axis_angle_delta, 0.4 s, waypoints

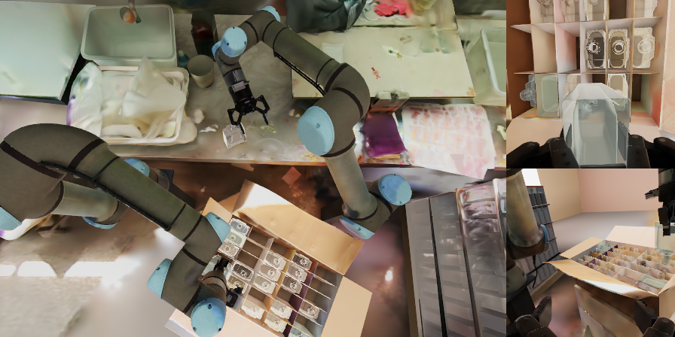R 189 29 241, -81 -43 -39, -41 90 -15, 88. L -310 134 155, 22 10 -97, -89 42 -15, 50. Camera -218 11 1063, 30 2 -96, 6 -100 0

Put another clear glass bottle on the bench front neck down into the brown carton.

right position: 0.6 1.4 -0.5; rotation: 0.52 -0.85 0.14 11.7; gripper: 8.7
left position: 0.0 0.1 -0.9; gripper: 0.9
